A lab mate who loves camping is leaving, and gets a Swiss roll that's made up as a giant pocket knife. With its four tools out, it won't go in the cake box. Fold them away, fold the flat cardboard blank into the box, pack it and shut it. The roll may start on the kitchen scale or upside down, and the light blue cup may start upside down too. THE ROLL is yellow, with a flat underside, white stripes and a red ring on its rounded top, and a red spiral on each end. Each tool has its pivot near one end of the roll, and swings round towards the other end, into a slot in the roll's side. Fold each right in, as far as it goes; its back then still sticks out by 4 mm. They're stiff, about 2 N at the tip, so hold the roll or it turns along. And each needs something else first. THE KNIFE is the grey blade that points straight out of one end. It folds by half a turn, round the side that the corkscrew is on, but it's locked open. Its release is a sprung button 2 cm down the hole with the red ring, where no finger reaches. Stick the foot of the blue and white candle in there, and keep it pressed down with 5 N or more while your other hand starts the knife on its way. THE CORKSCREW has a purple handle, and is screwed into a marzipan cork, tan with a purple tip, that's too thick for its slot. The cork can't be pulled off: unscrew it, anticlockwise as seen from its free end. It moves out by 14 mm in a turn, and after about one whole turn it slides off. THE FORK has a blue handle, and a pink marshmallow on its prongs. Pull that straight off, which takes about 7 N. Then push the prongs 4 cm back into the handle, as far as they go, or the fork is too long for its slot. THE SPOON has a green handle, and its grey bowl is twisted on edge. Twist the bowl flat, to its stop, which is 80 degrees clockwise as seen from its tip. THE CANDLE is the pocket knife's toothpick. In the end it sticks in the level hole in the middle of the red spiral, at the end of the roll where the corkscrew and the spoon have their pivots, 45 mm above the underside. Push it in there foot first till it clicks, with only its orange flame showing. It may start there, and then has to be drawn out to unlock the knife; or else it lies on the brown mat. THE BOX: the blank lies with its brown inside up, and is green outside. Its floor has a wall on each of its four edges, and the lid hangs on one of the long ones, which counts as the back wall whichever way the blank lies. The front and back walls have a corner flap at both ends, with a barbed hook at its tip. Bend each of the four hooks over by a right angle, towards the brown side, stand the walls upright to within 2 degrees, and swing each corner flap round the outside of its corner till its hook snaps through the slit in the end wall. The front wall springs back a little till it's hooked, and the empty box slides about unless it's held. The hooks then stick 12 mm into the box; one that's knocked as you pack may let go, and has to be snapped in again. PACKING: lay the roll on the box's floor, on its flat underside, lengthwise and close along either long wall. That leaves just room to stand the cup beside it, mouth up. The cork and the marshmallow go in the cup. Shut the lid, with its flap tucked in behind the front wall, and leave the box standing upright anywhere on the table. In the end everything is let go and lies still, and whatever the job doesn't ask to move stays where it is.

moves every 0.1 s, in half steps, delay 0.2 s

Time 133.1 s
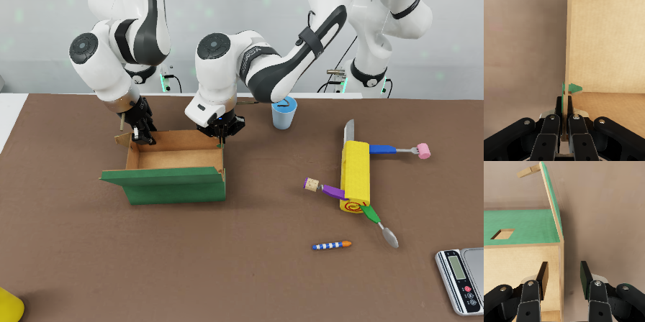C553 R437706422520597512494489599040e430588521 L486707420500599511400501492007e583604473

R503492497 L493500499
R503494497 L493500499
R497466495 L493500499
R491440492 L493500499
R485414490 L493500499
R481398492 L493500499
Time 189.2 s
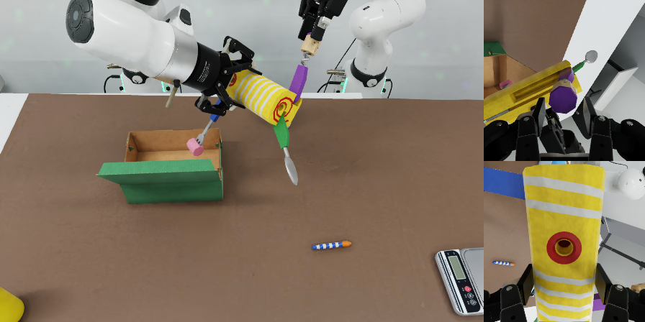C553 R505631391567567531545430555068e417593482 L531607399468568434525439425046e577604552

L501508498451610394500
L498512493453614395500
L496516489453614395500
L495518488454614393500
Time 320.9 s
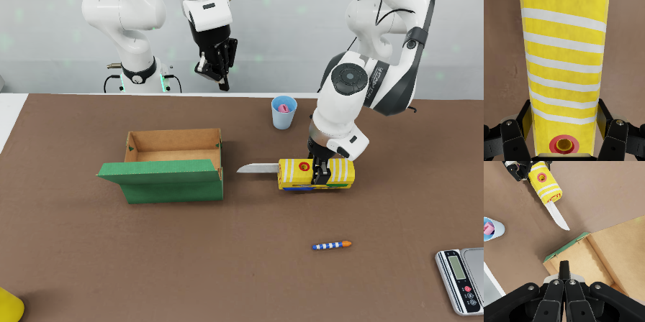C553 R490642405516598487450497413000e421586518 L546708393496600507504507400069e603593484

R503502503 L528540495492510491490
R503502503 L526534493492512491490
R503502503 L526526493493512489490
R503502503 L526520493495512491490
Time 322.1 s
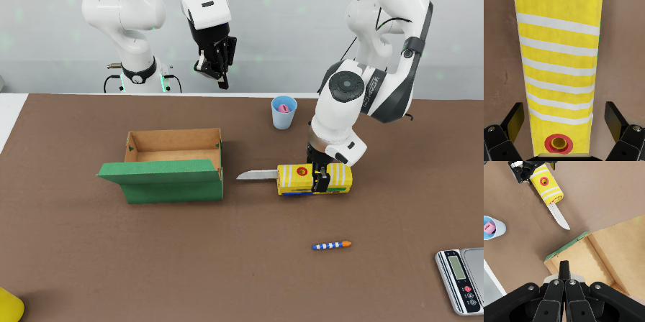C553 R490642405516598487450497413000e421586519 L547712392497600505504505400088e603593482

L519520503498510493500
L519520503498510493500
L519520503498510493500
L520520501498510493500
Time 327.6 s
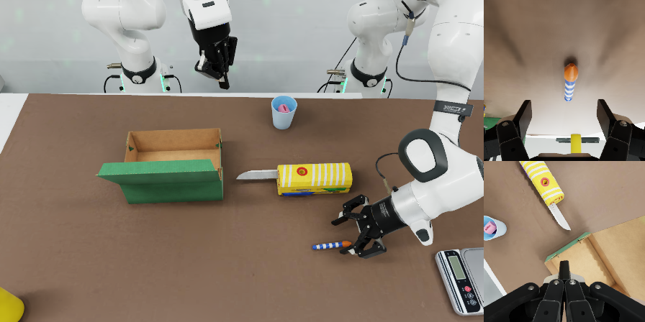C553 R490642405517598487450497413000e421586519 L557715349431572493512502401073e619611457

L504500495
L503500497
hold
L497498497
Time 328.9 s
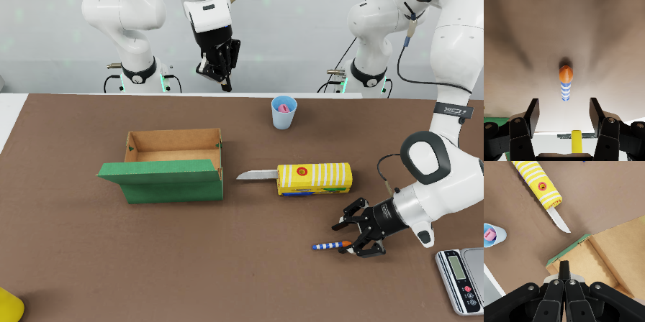C553 R492644404518597486444498417000e421586518 L557715348429570492511500401057e620611456

R507578464499536504500 L501514498500500500487
R508580462499538504500 L501514498500500500485
R509582458497540503500 L503514497500500500487
R505572463496536505500 L503510497498500499487
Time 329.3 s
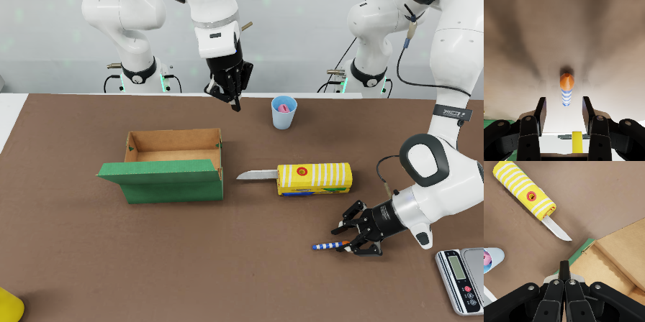C553 R497656400517597484430501428000e422586512 L557717348429570493511501401043e620612455

R509576461497536503500 L503510497
R511580459497538503500 L501510498
R508570462497534503500 L501508498
R512576461497536500500 L500508500
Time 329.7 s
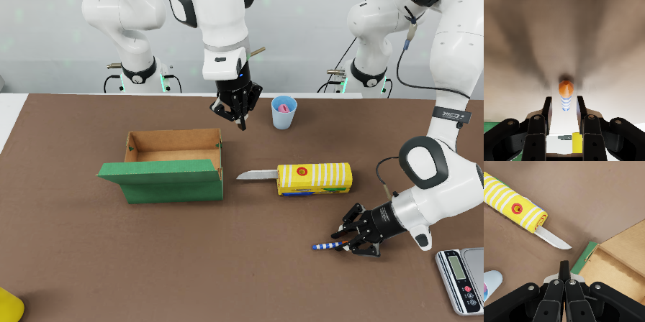C553 R500666395514597482418501443000e422587504 L557719348429570492511500401030e621613454

R515580458496538499500 L498508499
R514570462496534499500 L498508499
R518574463496536499500 L498508499
R522578461497538497500 L498510499
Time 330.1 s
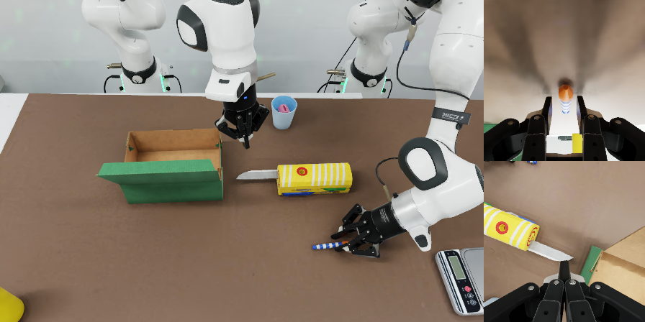C553 R502677390511597479408502461000e422589495 L558720348429570492511500401030e621614454

R521566463496534499500 L498508499
R522570461497532497500 L498506499
R523574457497532497500 L498506499
R519568459496528499500 L498506499
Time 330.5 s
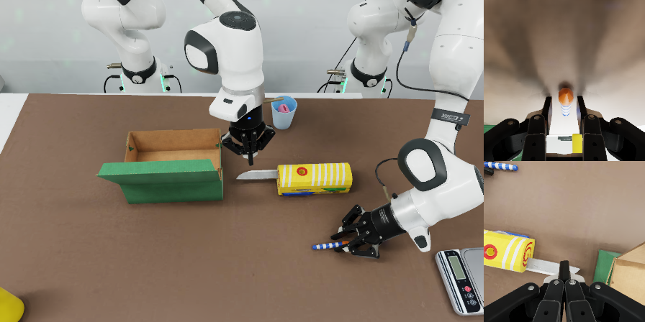C553 R505688386509597476402504479000e423592486 L558721348429570492511500401030e621614454

R516576466496520499500 L498506499501498498470
R509584474494512500500 L500506500501500498470
R504568480496506502500 L500506500501500498470
R500572487 L499506502501500498485
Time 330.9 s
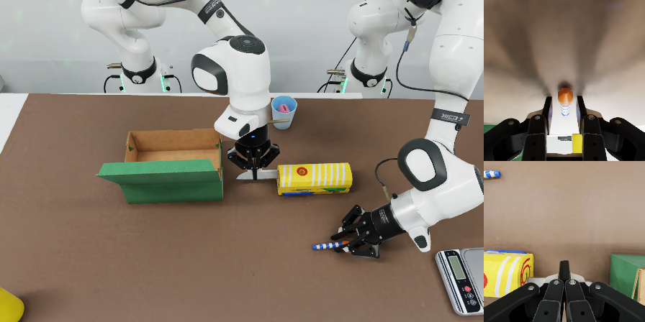C553 R508700383507597475400505492000e425596478 L558721348429570492511500401022e621614454

R498574493 L499506502501500498489
R497572503493500502500 L499506502501500498489
R496572515 L499506502501500498489
R493550515 L499486502
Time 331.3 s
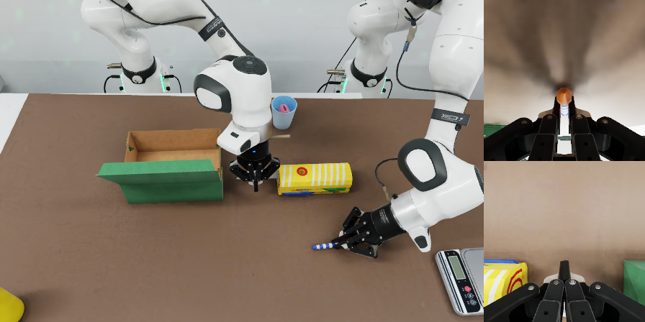C553 R509711382507597476400506495000e426600472 L558721348429570492511500401011e621614454

R489524509 L499466502
R489504501 L499446502
R488494495495498503500 L499430504
R490492494495498503500 L493420533512506495490
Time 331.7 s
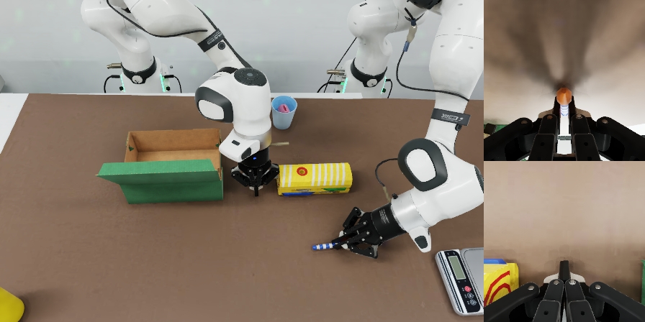C553 R509720384507597476400506495000e427602470 L557720347429570492511499401011e621614454

R490492494495498503500 L485416561522514490490
R490492494495498503500 L485426574524518487490
R490492494495498503500 L486430582525520482490
R490492494495498503500 L485434586526522478490
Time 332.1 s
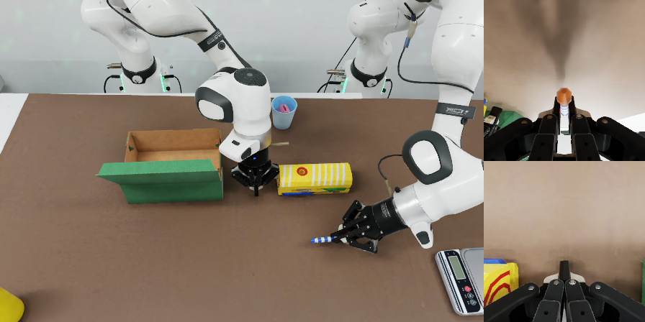C553 R509720385507597476400506495000e427602470 L555711349428569497507503400011e620611456

R490492494495500503500 L489444582526520478490
R490492497 L491442582526522478490
R491492498 L493442583526522478490
R493492499 L498446577526520478490
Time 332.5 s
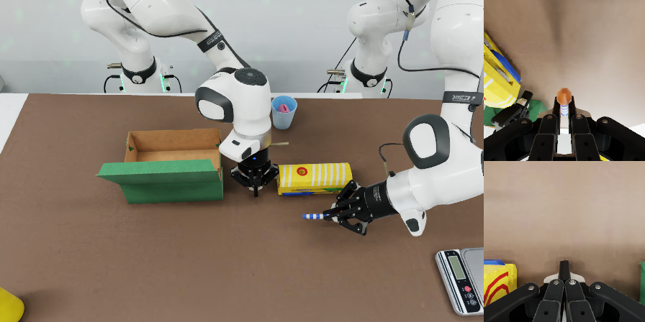C553 R509720384506596475400505494000e427602470 L550701360432572512496513401011e618607460

R494492500 L497444578525520477490
R494492500 L496442580526522475490
R494494500 L497446576523520475490
R494496500 L495444577525520474490
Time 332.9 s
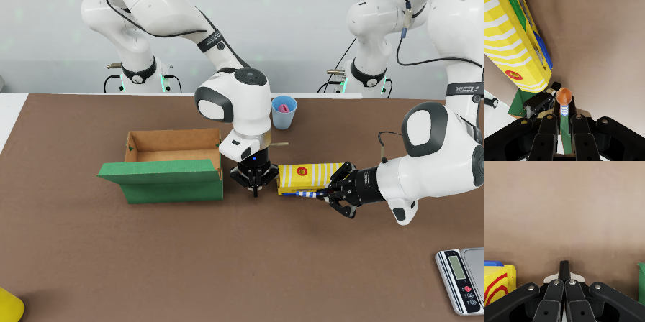C553 R509720384506596474400505494000e427602470 L546694370438573529485525404011e615606461

R495496503 L494442579525522474490
R495496503 L498446574523520475490
R495496503 L496444573523520475490
R495496503 L496444573523520475490
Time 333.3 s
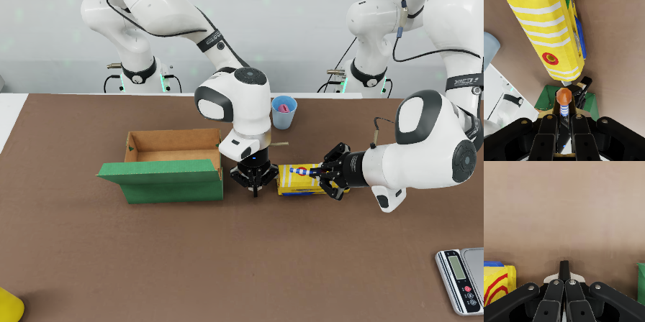C553 R509720383506596474400505494000e427602470 L542685380446572544476537410011e613606461

R495496503 L497448568523520475490
R495498503 L504468545497546503490
R495500503 L509484523473572535490
R493506505 L513492516456594562490
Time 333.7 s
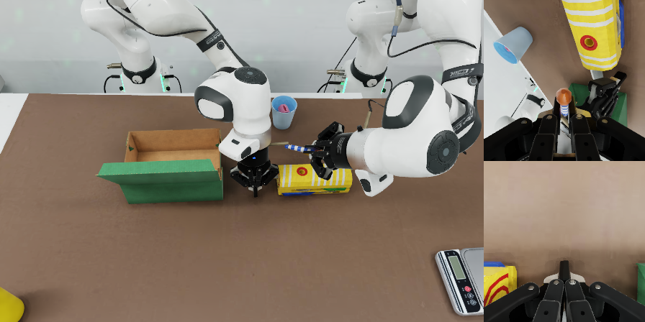C553 R509719383506596473400505494000e427602470 L538677390456570556468546417011e610606461

R495508506 L520498507448602574490
R496506505 L526500503444606579490
R497504503 L527500502443608580490
R499504502 L524500502442608582490
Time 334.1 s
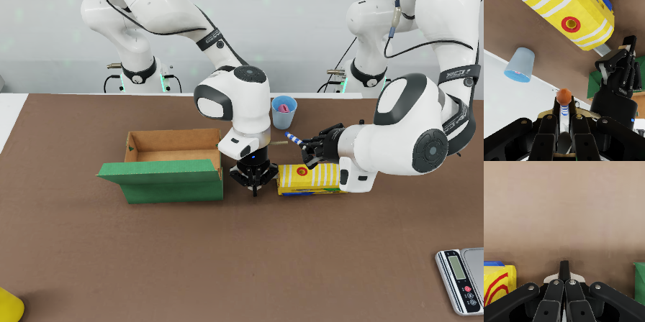C553 R508719383506596473400505494000e427602471 L537676392459569559425510435011e611607460

R499504502 L522502502440608580490e512504495
L520502501440606580490e511504496
L518504500439606582490
L517504501439608582490
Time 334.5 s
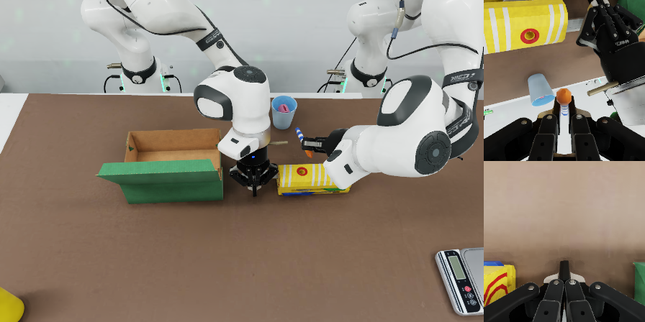C553 R508719383506596473400505494000e427602471 L538675393459568560411457488011e613609458

L517504499439606582490
L515506497439606582490
L517506496438606583490
L517506496438606583490
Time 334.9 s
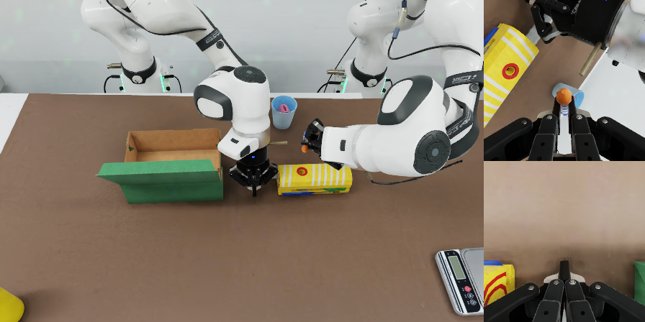C553 R508719384506596473400504495000e427602471 L538675393459568561450428548011e616609458

L514506496438606583490
L514508496439606582490
L513508497440606583490
L513508497439606585490
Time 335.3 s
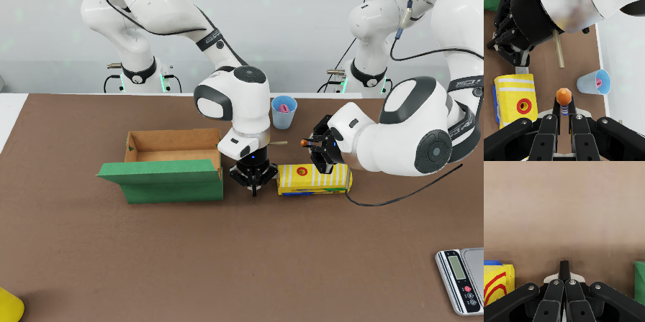C553 R508719384506596473400504495000e427602471 L538675393460569561520442579011e620611456

L511508496439606585490e532520487
L511526496457572558490
L513540497474542531490
L511550499488518508490
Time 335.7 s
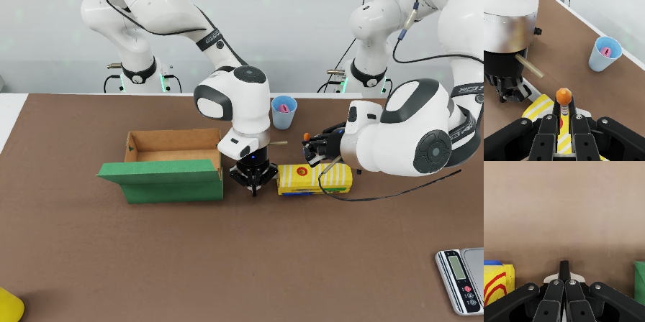C553 R508719384506596473400504495000e427602471 L538675393460569561576489563011e624614454

L510544503493510499490
L512540505495506493490
L515536504494504492490
L515534504495502491490
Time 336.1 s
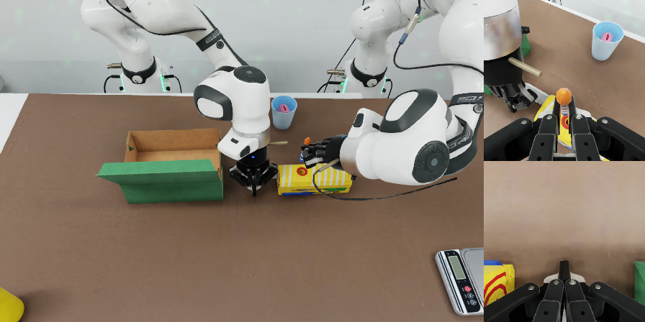C553 R508719384506596473400504495000e427602471 L538679392459568561584502555011e625616453

L515534504495502491490
L517536504495502491490
L519536503495504491490
L519536503495504491490
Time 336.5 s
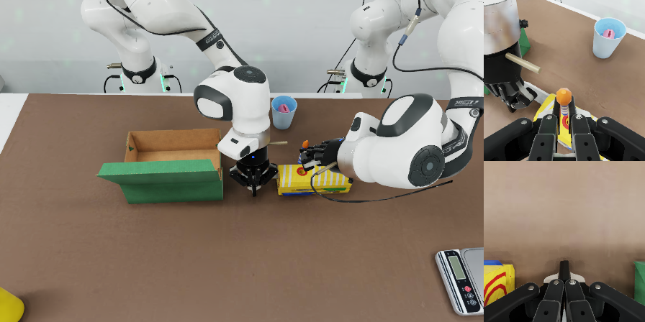C553 R508719384506596473400504495000e427602471 L538682392459568561584502555011e626617452

L519530503496502492490
L519524503496502492490
L519520503495502491490
L519518503495502491490
